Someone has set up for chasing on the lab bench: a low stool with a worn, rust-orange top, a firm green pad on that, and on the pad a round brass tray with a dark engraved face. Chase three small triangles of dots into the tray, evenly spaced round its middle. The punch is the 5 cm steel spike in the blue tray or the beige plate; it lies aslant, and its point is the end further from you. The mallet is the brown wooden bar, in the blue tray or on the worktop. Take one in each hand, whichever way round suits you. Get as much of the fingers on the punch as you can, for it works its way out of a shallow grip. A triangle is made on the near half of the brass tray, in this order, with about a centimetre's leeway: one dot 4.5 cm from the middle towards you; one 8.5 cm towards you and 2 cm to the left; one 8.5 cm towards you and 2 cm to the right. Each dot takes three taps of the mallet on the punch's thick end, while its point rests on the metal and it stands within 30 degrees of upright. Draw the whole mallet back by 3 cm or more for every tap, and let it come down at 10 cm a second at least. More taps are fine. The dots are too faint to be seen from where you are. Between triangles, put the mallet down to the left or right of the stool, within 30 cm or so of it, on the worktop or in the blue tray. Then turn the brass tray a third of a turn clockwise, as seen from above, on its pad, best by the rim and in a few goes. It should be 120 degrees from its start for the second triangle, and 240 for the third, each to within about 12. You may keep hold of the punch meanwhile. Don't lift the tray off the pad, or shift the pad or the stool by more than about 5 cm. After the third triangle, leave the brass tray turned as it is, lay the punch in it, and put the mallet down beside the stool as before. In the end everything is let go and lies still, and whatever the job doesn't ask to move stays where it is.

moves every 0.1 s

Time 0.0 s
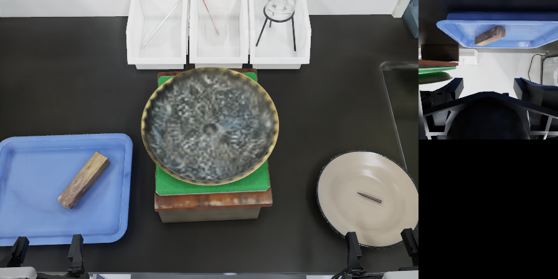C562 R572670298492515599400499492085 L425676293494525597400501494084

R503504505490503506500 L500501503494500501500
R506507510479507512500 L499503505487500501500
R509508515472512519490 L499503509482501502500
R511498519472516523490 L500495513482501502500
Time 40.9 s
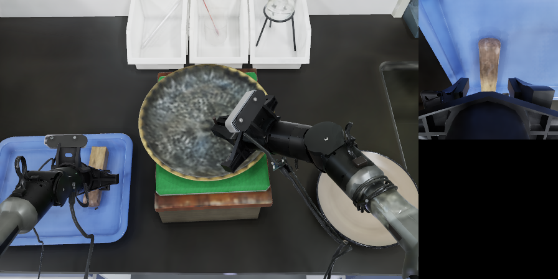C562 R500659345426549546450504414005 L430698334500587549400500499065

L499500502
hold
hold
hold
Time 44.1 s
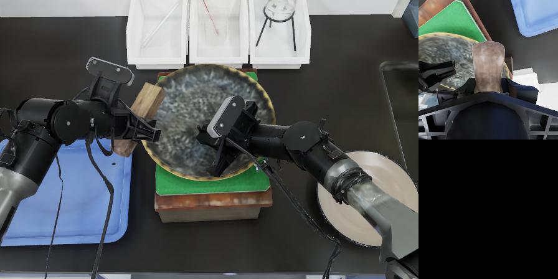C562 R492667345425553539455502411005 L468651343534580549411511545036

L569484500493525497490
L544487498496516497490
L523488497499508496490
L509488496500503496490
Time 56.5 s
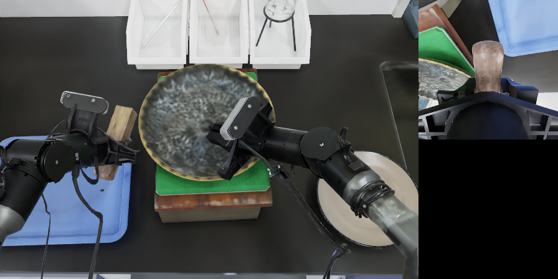C562 R498660342425550543452504412005 L453662336522580556404508526036

R504495523502503501496 L445560510499483507490
R502497511 L453565509497486507490
R501496503 L459571509494489507490
R501495501 L462574507492491506490
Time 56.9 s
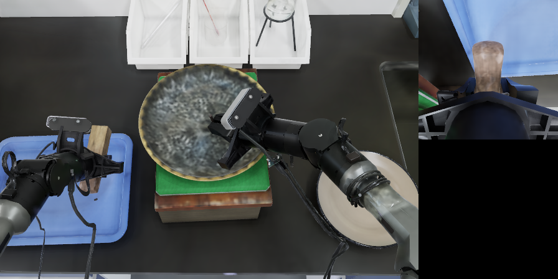C562 R498661347426549545450504414005 L436686338506584554400502508036

R501495501 L471570505490494505490
R501495501 L480566502489496504490
R501495501 L488550501492498503490
R501496501 L494537499495500502490
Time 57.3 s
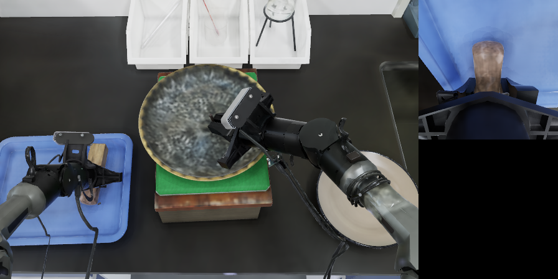C562 R499660347426549546450504414005 L430706338501589545400499503036

R501497501 L496520499497500502490
R500498500 L496510498
R500498500 L496505498499500501531
L497503498499501501531
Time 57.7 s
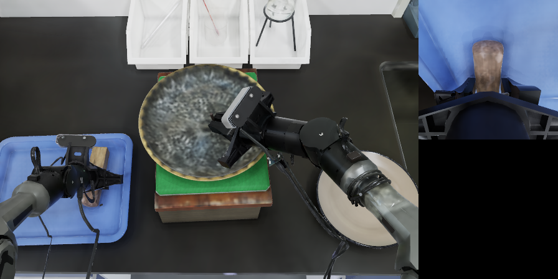C562 R499660348426549546450505414005 L430709339500589545400499502050

L497503497499501501525
L497504496498501501506
L498504496
L498504496
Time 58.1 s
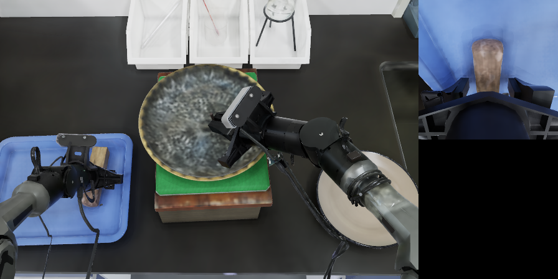C562 R499660348426549546450505414005 L430709339500589545400499503065

L499504496
L499503497
L500503497
L500502498
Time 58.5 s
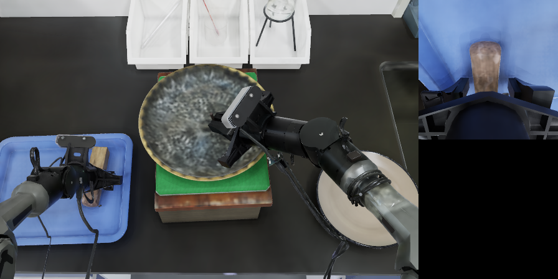C562 R499660348426549546450505414005 L429709338500589545400498503065

hold
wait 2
L501484500506498498500
L501468500511496496500
L505449502523489490500
